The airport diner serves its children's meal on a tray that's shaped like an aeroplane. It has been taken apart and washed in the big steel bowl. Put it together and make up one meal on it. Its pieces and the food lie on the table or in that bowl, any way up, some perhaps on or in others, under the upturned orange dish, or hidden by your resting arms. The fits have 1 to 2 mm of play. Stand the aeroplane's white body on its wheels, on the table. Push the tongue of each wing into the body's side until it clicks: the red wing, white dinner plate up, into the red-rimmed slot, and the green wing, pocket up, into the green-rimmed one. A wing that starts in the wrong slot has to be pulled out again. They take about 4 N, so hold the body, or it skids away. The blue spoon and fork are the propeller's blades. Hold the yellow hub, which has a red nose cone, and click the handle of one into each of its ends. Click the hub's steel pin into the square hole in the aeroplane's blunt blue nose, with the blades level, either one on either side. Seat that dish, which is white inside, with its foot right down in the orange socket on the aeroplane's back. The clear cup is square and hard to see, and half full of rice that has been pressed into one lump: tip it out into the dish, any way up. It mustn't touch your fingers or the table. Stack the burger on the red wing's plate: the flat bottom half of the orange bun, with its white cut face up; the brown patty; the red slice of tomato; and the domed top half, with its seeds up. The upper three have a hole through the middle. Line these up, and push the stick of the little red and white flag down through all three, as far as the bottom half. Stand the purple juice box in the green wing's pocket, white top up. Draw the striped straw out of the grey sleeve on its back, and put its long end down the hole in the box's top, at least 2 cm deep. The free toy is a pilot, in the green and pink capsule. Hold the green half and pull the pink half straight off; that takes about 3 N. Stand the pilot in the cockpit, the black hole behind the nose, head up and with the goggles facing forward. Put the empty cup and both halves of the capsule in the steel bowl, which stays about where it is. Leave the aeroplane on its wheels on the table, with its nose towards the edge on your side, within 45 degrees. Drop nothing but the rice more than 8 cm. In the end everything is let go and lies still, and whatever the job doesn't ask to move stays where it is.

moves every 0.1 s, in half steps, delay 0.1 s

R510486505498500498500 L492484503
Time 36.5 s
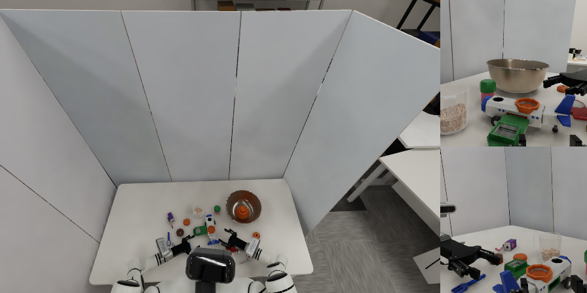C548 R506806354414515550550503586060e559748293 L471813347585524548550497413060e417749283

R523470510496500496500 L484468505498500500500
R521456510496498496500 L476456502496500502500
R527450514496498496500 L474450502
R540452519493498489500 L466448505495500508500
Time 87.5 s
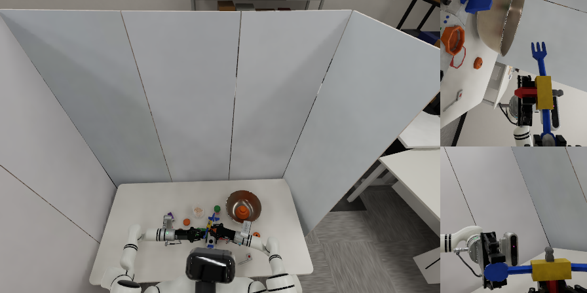C548 R487778353404502530528533590017e566750284 L485768340600507502506405531022e406743289

L500500500500500500515
L500500500500500500512
hold
hold
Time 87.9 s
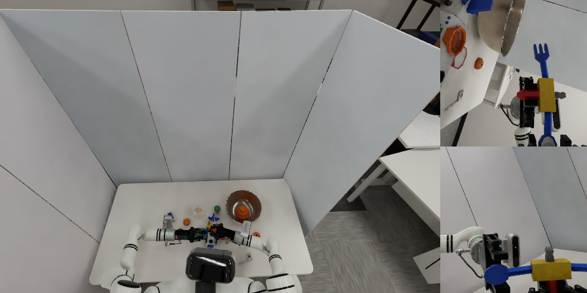C548 R487778353404501529528532590017e566750284 L485768340600507502506405531036e406743289

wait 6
L486498499
L472496498
L456498502
L450498500
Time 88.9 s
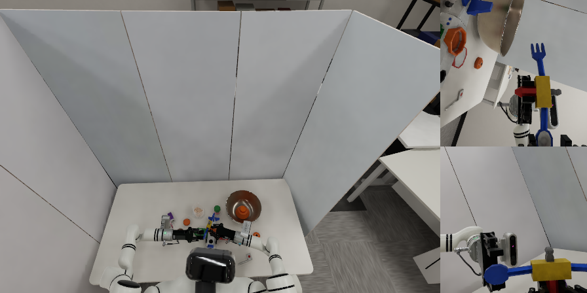C548 R487778353404501529528533590017e566750284 L482767340600507502506405531036e405743289

R499510492491506491490 L452504504496498504524
R501520484482512483490e530498433 L456510506493496509524
R506530477478520476490e543492416 L471524515481488518514
R514536479471524468490 L480538520474482526500
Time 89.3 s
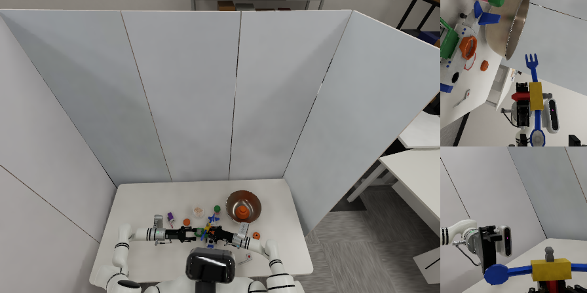C548 R485781350406512533535539585017e569749276 L473768341599511504509407536058e400740290

R514536477471524466490 L488550521471480533500
R514536477475524466490 L490554525469478535500
R514538477475522466490 L492554527469478535500
R514534479477520466490 L490554525469478535500
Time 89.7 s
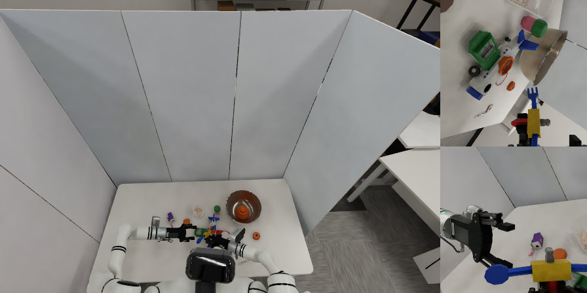C548 R485789344418541541557549566017e577746265 L471777346593535513521422559059e396739284

R510536477475522464490e424528460 L490552525469480535500
R504534474473522464490e403534472 L492552527469480535500
R500528476473522468490 L494548529471480537500
R496528472471522470490 L494548529471482537500
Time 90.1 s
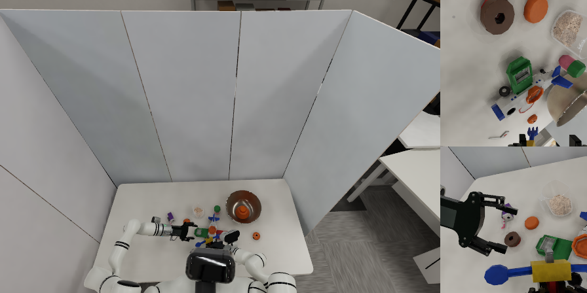C548 R488797338439568541578544545017e567749261 L470789351578560515525447581059e394736288

R496528474469524471490e439518556 L495546531471482535500
R496526474469522471490e481510608 L495546531469482535500
R500528476473516468490 L494546529469482535500
R502530476473516468490 L498544526469482535500
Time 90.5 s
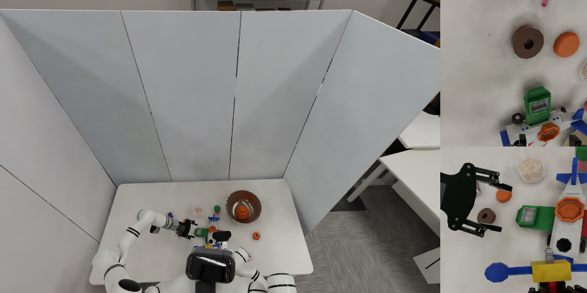C548 R487804331462587530592534519017e555752275 L468799357559581508521475595059e399730302

R500528474471516468490e467468645 L502538522474486528500
R498528472471516468490e456454638 L504530520478488524500
R502528478473516468490 L501522512483492518500
R502528478471516470490 L505514508491496511500
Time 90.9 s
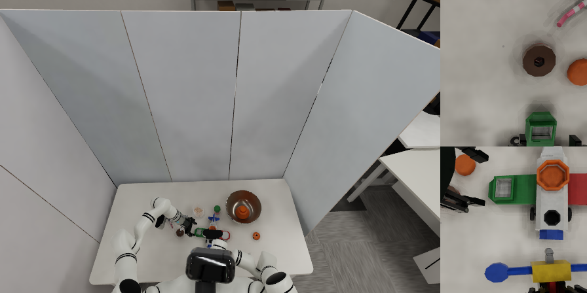C548 R487810325483598514599517500017e549747299 L467806361543590498512496599059e410725315

R499526492480510480490e459454562 L502508502495498507500
R499524512491504491490e479466540
R504520520
R504514520 L496502498
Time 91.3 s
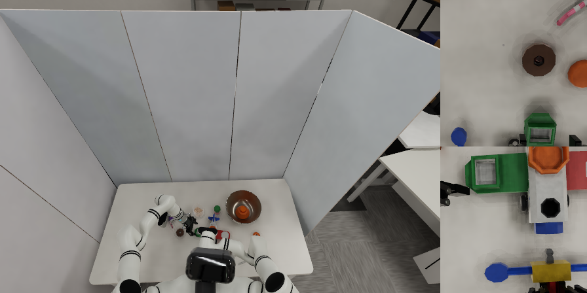C548 R488817323499600500599501490017e540738312 L468808362538592495511501599059e416723319

R501506510 L496502498
R500500504e503488514
Re503490514
R503498506
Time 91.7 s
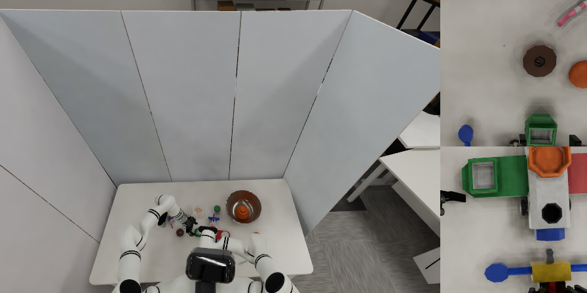C548 R488818324499600500599501490017e540737314 L468808362538592495511501599059e416723319

hold
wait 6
L510520497
L518538494
L524542494
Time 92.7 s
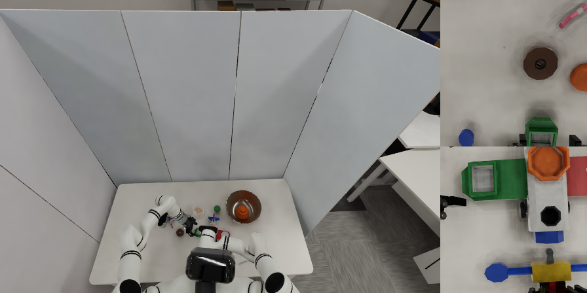C548 R488818325499600500599501490017e540736314 L468810362538593495510501599059e417723319

L524536498
L520526498
L516518499
L510508501
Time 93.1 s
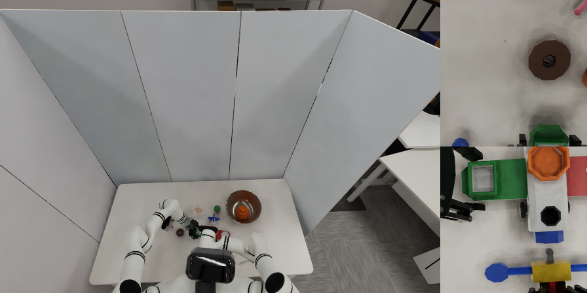C548 R488818325499600500599501490017e540736314 L471817361538593494511502599059e422726319

L508502501
L506500501502500500475
L504500502502500500475
L504500500502500500484
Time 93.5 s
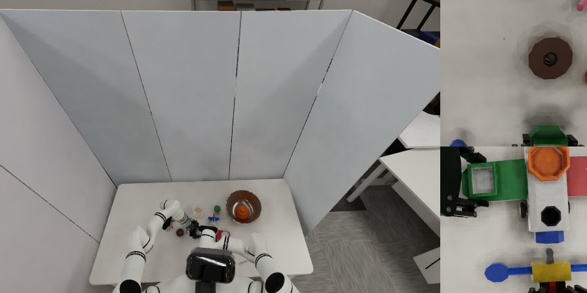C548 R488818325499600500599501490017e540736314 L472818361537593495510501599050e423726319

L502500502500500500485
L502500502500500500485
hold
hold
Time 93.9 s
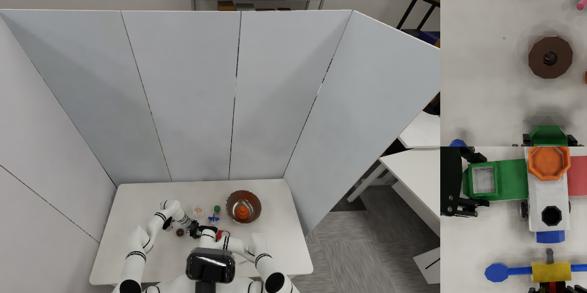C548 R488818325499600500599501490017e540736314 L472818361537593495510501599049e423726319

hold
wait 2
R500502504
R503502510502498500490
R505502512
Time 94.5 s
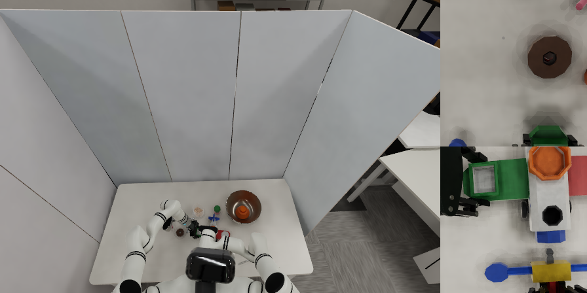C548 R488818325499600500599501490017e540736315 L472818361537593495510501599049e423726319

R505502514e512476527
R505500516e511470533
R506496526
R504500522
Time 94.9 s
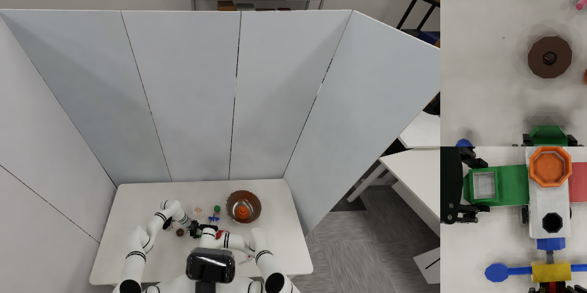C548 R489819328499600501600501491017e541733318 L472818361537593495510501599049e423726319

R501500516
R501500514e506480518
R502500518e506476522 L500500496
R502500524 L500500496
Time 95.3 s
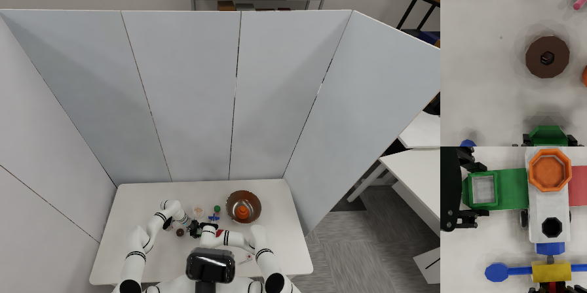C548 R489819329499600500600501491016e541730320 L472818362537593496510500599049e423726319

R504500524 L500500496
R503500512
R501500506e505492508
R501500506e505492508
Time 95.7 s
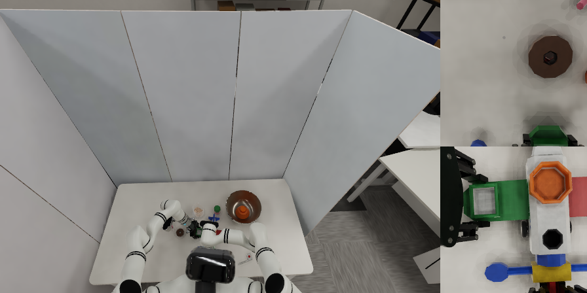C548 R489819331499600500600501491016e541729322 L472818361537593495510501599049e423726319

R501500506
R501500506
R500500504
hold
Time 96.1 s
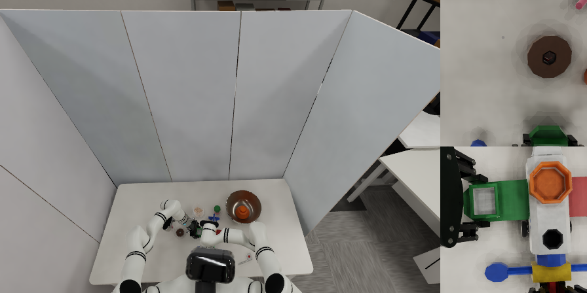C548 R489819332499600500600501491016e541728323 L472818361537593495510501599049e423726319

hold
hold
R500500502502500502515 L500500498500500500514
R500500502502500502515 L500500498500500500511
R500500502500500500513 L500500500500500500509
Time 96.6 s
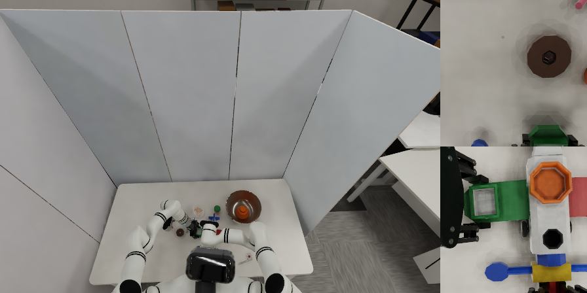C548 R489819333499600502600502491022e541728323 L472818361537593495511501599054e423726319

R501500494
R499500494
R499500494
hold
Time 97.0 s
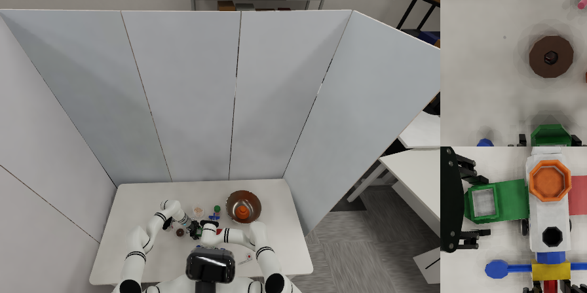C548 R489819333499600502600502491030e542728323 L472818361537593495510501599059e423726319

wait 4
R500486500 L494488501
R500472500 L490474501
R498458504 L480464502
R500452504 L474458502
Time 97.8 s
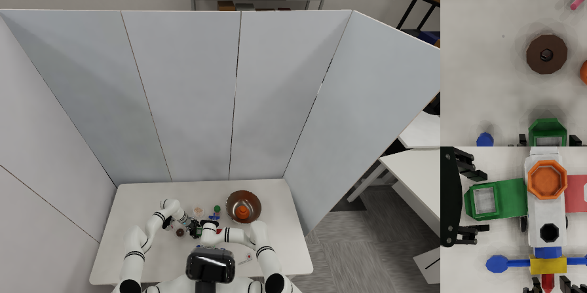C548 R489815332499600501600501491030e542726324 L472815361538593495511501599059e420725319

R505450508502498500520e508464523 L472456500504506500500
R507452509502498500520e510462525 L474458498506512499500
R527436538506496499513 L471466492512520501500
R545420558510494501500 L473472490516528503500
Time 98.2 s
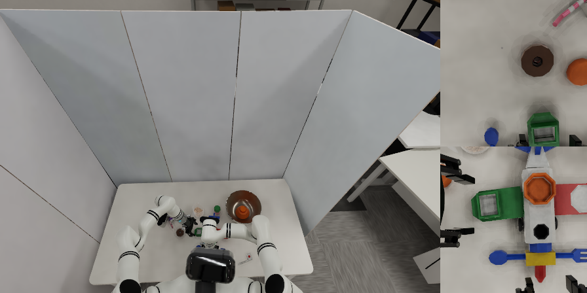C548 R491805333498600501600502492049e545720328 L468806361537593496518496598059e413723318

R561428579514494499500 L469482485520534504500
R567442582514494499500 L469482485522540504500
R574464590514494499500 L466484483525542506500
R581482595514494499500 L467484485525540506500
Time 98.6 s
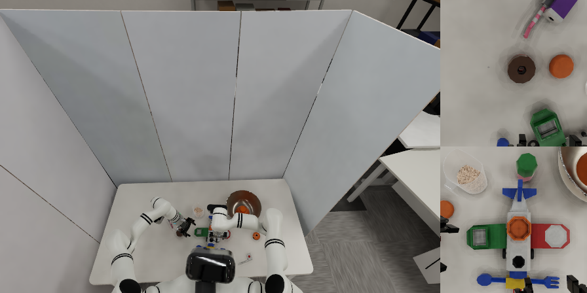C548 R502792347498600510600502499050e555712331 L463801358535594502545482588059e405723314

R583492597514496501500 L467484485524540504500
R583496599516496501500 L467482485524542504500
R583500597516494499500 L466482483524542504500
R581502597516494499500 L469482485524540504500
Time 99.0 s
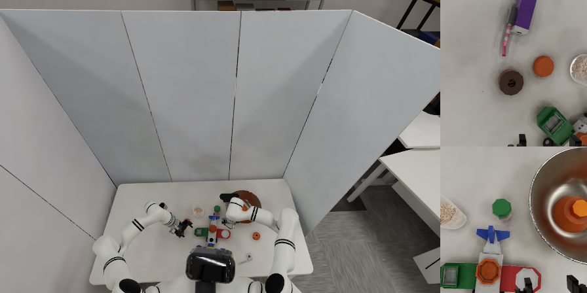C548 R518790366497598519600502506050e568708330 L458796355535593508570468564059e396722308

R578518593516496501500e540514478 L466484483524540504500
R576534588514496501500e530526477 L468484483524540504500
R562544565510496499500 L468484483524540504500
R545544554510498501500 L471482485524542504500
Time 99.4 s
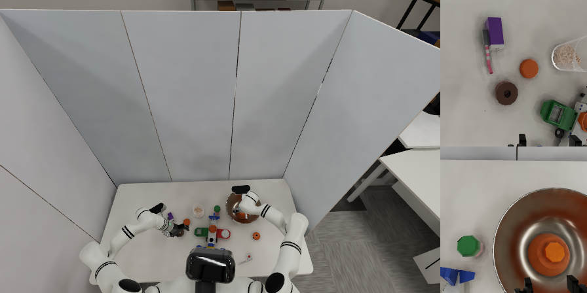C548 R534795384497596529599500511050e576710326 L453793352536592515587461531059e388720301

R527534538506498501500 L469480485524540504500
R522524524504498500500 L469480485524540504500
R507510511 L468482483524540504500e472494450
R502504504 L470482483524540504500e474494450
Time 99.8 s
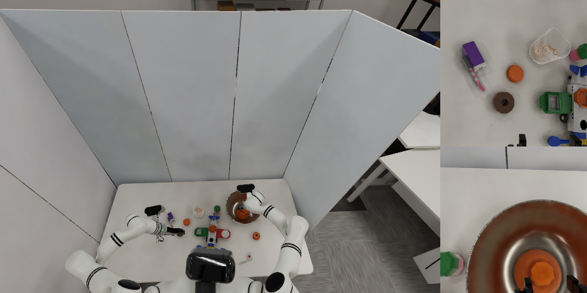C548 R540801391496594533599500513050e577713324 L448788349539590520592461493059e381717293

L472482480522540502500
L472480482522540502500
L470482483522538504500
L472482480522540504500
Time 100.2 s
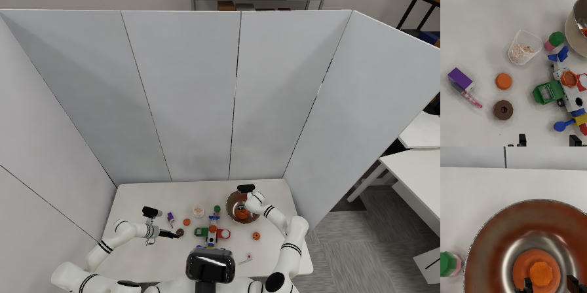C548 R540801392496594533599500513050e577713324 L443784346544587523585468457059e376715283

L472482480524540502500
L472482482524538502500
L472486482518532502500
L477486486514526501500
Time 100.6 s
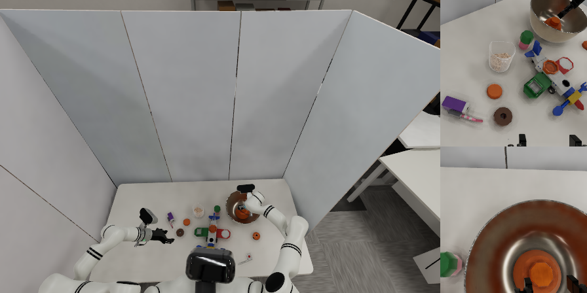C548 R540801392496594533599500513050e576713324 L438780343550583524567481428059e373712275

L483492489508518501500
L487496493506512501500
L494498497504506500500
L496500496
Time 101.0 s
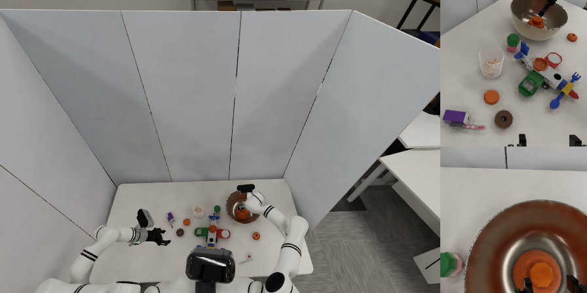C548 R540801392496594533599500513050e576714324 L435778341552582524557488418059e372711272

hold
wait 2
R498522504500498500500
R497542510498494500500
R495546508
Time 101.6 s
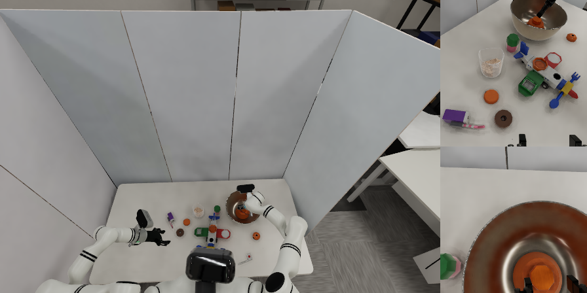C548 R540804393495594534599500515050e575715324 L435778341553582524557487419059e372711272

R491540509
R493530507
R494522503
R496512500
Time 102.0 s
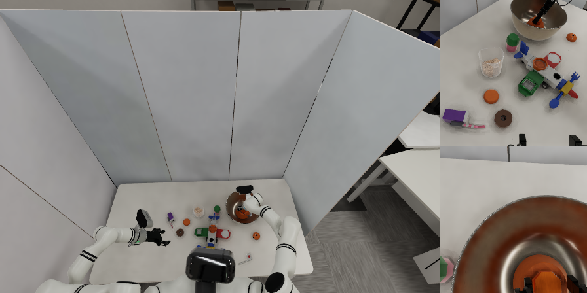C548 R539811395495594533599500516050e570718325 L435778341553582524557487419059e372711272

R496506498
R498502498500500500469
R500502498500500500469
R500500498500500500479
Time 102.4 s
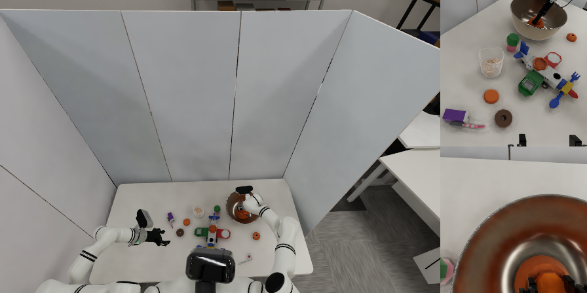C548 R539812395495594533599500516038e569718325 L435778341553582524557487419059e372711272

R502502498500500500484
R502502498500500500484
R502502498500500500484
hold
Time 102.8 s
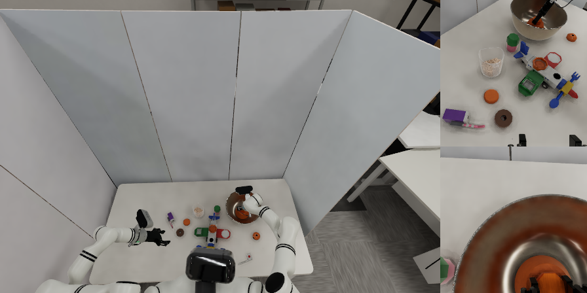C548 R539812395494594533599500516036e570718325 L435778341553582524557487419059e372711272

hold
R502486500 L512500499491494491460
R502472500 L522500500484488479460
R500454504 L538498501477484468472
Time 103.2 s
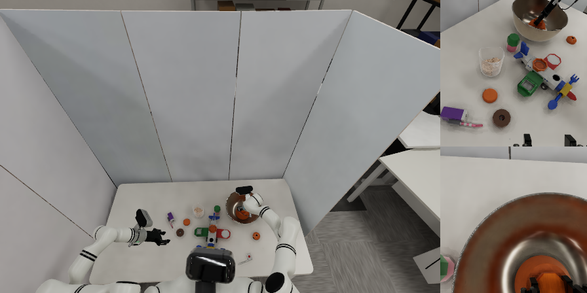C548 R539811394495595532599500516036e571717325 L436778341555580522559481421037e373712272

R497444506 L546496498472482460491
R497440506 L548496498472482458500
R499440506 L548496498470482458500
R496442504 L550496498470480458500
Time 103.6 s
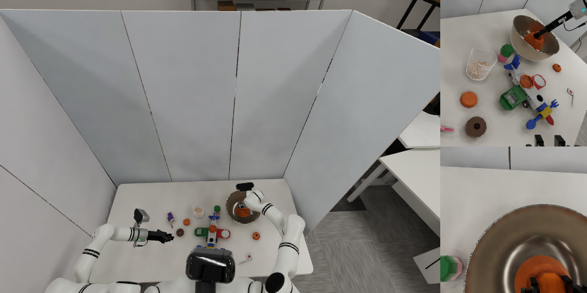C548 R539801394495595532599500516036e574713326 L443777341573566517560451436019e376719274

R496444502500502504490 L550496498472480458500
R488448497499502512490 L548498496470482458500
R485452491499502516490 L546498496470482458500
R476460476496504528490 L548494498472480458500
